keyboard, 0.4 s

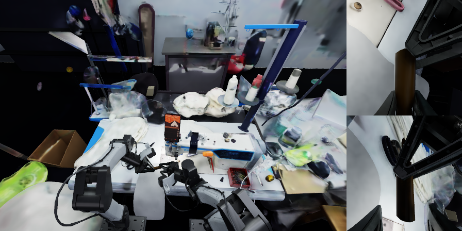R -62 766 357, -83 32 45, -9 -89 46, 43. L -115 766 358, 73 68 -9, 30 -43 -85, 17. Camera 882, 0 71 70, 100 0 0

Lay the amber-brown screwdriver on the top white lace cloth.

R> d39 r8 w2 k14 e16 j12 x11 L> a21 r15 s4 k1 e2 x5
